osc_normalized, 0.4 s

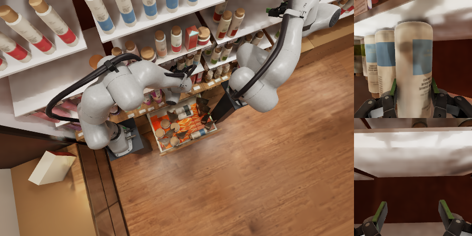R 246 -680 393, 85 0 -53, -1 100 -1, 91. L 281 -128 100, 80 -54 -25, 56 83 -2, 57. Camera -318 148 1120, 23 -9 -97, -38 -92 -1

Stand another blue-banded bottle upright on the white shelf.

[0.000, 0.000, 0.000, 0.000, 0.000, 0.000, -1.00, -0.001, -0.001, 0.005, 0.000, 0.000, 0.000, 0.49]
